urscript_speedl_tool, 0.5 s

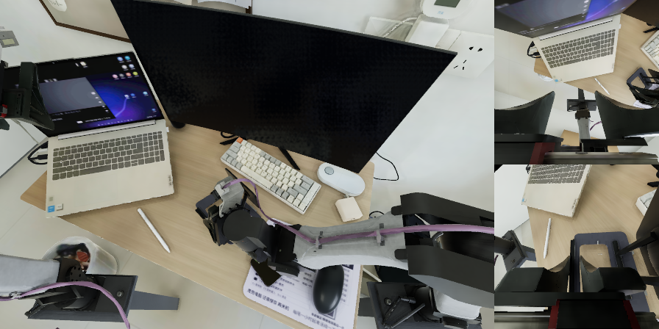R -106 569 199, -72 36 60, 70 32 64, 21. L -439 322 310, -1 89 46, 100 1 0, 87. Camera 626, -1 84 54, 100 1 0

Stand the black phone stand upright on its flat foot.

speedl(in_tool([0.040, -0.030, -0.017, 0.33, -0.12, 0.54]), a=5) # right
rq_move(255) # right
speedl(in_tool([0.000, 0.000, 0.000, 0.00, 0.00, 0.00]), a=5) # left
rq_move(0) # left
